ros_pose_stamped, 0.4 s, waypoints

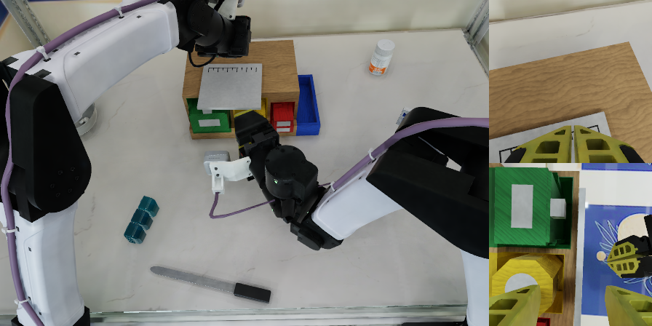R 365 40 122, 91 41 -4, 3 3 100, 43. L 512 44 186, 62 -29 -73, -28 -95 14, 0. Camera -41 14 619, 54 4 -84, -1 -100 -5
right_pose: {position: {x: 0.3652, y: 0.0399, z: 0.1217}, orientation: {x: 0.387, y: 0.609, z: 0.577, w: 0.383}}
right_gripper: {position: 0.0429}
left_pose: {position: {x: 0.5121, y: 0.0444, z: 0.1865}, orientation: {x: 0.924, y: -0.105, z: 0.350, w: 0.117}}
left_gripper: {position: 0.0000}

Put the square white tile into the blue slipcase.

right_pose: {position: {x: 0.3650, y: 0.0449, z: 0.1259}, orientation: {x: 0.375, y: 0.602, z: 0.599, w: 0.372}}
right_gripper: {position: 0.0420}
left_pose: {position: {x: 0.5121, y: 0.0444, z: 0.1864}, orientation: {x: 0.924, y: -0.105, z: 0.350, w: 0.117}}
